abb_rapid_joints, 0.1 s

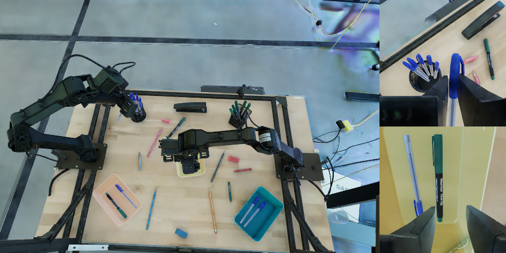R joints 4 132 118 -67 9 -98, 1 25 96, 14 14 -98, -18 98 12, 27. L joints 33 63 74 -67 -12 -15, 166 255 278, 46 -35 -82, -62 -78 -2, 8. Camera -298 -6 1039, 42 1 -91, 5 -100 1
T_ROB_R: MoveAbsJ [4.2,131.6,117.6,-67.4,8.5,-97.6], vmax, fine, tool0;
T_ROB_R: g_MoveTo 26.9;
T_ROB_L: MoveAbsJ [33.2,62.6,73.5,-67.1,-11.5,-15.1], vmax, fine, tool0;
T_ROB_L: g_MoveTo 7.5;

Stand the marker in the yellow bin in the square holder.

T_ROB_R: MoveAbsJ [4.6,132.4,118.2,-68.0,8.8,-97.3], vmax, fine, tool0;
T_ROB_R: g_MoveTo 27.3;
T_ROB_L: MoveAbsJ [34.0,59.6,69.8,-62.9,-11.9,-14.1], vmax, fine, tool0;
T_ROB_L: g_MoveTo 0.0;
